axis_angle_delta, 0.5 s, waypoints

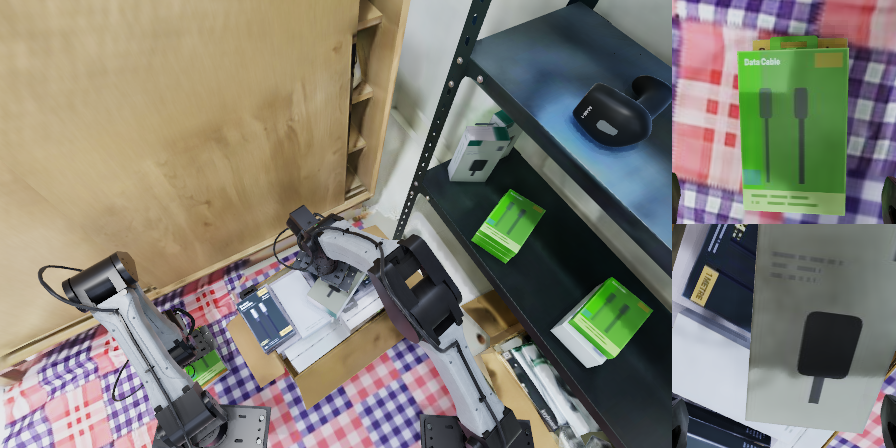R 345 56 330, 6 0 -100, -38 -93 -2, 97. L 178 418 147, 17 25 -95, 64 -76 -9, 97. Camera -8 31 1226, 49 1 -87, 4 -100 2

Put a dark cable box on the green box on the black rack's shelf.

right position: -4.2 3.6 3.1; rotation: 0.00 -0.72 0.69 25.1; gripper: 9.8
left position: 0.3 1.0 3.9; rotation: 0.03 -0.90 -0.43 0.8; gripper: 9.8
